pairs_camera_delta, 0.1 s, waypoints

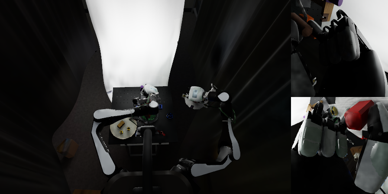R 341 16 1116, -1 55 84, 89 39 -25, 27, tips 40 97 68, 43 48 76, 23 76 1, 39 72 -12, 53 71 -25. L 9 20 1148, 12 47 88, 7 -88 46, 17, tips 34 -94 74, 36 -54 81, 15 -76 10, 31 -76 -4, 44 -76 -15. Camera 1157, 1 -54 -84

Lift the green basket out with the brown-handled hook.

R: position x=+1 y=+0 z=+1 rotation rx=+0.0 ry=+0.1 rz=+0.1 grip=-27 thumb thumb_x=+0 thumb_y=+0 thumb_z=+0 index index_x=+0 index_y=+0 index_z=+0 | L: position x=+11 y=-8 z=-34 rotation rx=-4.2 ry=+0.0 rz=+0.0 grip=-17 thumb thumb_x=+0 thumb_y=+0 thumb_z=+0
